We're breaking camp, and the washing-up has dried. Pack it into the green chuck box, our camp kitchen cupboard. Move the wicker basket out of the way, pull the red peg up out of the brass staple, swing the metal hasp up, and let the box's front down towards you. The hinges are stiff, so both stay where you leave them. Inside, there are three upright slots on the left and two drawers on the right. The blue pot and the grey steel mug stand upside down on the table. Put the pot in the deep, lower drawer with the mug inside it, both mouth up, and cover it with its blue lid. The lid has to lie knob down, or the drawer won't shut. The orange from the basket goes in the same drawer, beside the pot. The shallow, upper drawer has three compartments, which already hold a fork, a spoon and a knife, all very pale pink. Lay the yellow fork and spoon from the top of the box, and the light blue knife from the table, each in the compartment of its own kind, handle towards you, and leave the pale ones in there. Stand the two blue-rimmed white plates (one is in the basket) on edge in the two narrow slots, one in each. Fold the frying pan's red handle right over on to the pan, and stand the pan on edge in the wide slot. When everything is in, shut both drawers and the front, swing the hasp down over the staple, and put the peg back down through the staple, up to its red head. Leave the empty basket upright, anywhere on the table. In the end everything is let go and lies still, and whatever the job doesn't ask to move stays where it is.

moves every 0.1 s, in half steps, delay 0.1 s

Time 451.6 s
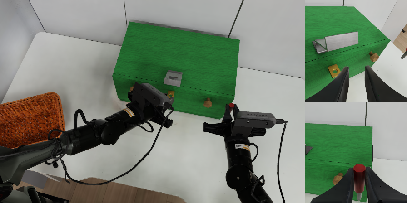C565 R552681331509530595600499491015 L511680339574539554566472431023

L557472478476524513500
L542480487478508523508
L532486497480496531508
L525494513484482532500
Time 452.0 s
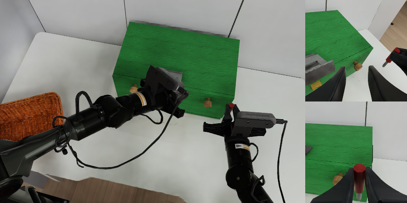C565 R552681331509530595600499491015 L519668341576547545562471427032

L524498517489474533500
L513508524492466530500
L504516530494460530500
L486528532494460530500
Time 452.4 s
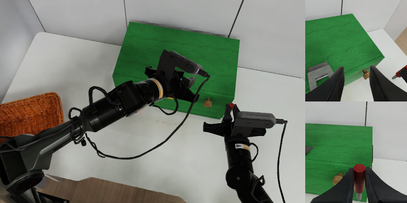C565 R552681331509530595600499491015 L522663348562556555575479437033

L479538525494466528500
L478540513491474524500
L480540502490480520500
L484536493490486519500
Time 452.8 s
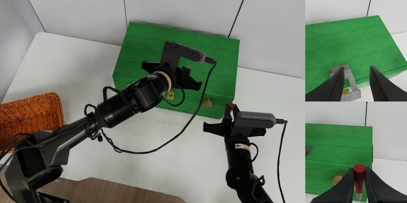C565 R552681331509530595600499491015 L517664355543562566588490453033

L488536490491490514500
L491534488491492514500
L493532487490492512500
L494532489490492512500
